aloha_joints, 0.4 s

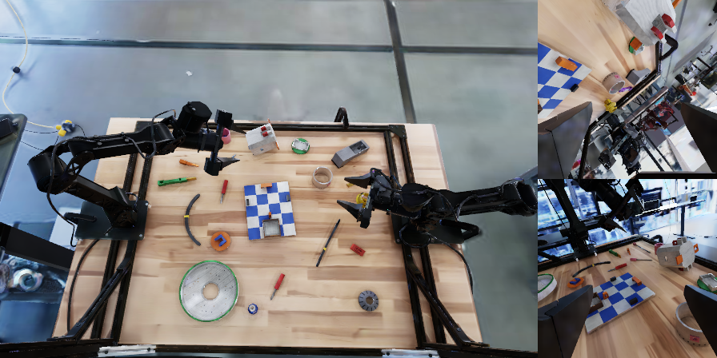R joints 5 14 2 3 24 15, 50 -215 169, 34 93 -16, 91 -36 -19, 80. L joints 35 80 49 -4 17 -121, 184 95 187, 20 -80 -57, 75 -25 61, 80. Camera -314 6 1024, 42 0 -91, 1 -100 1
[0.612, 1.399, 0.853, -0.078, 0.292, -2.103, 1.00, 0.085, 0.244, 0.031, 0.048, 0.417, 0.256, 1.00]

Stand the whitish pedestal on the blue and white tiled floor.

[0.684, 1.548, 0.953, -0.110, 0.315, -2.344, 1.00, 0.085, 0.244, 0.031, 0.048, 0.417, 0.256, 1.00]
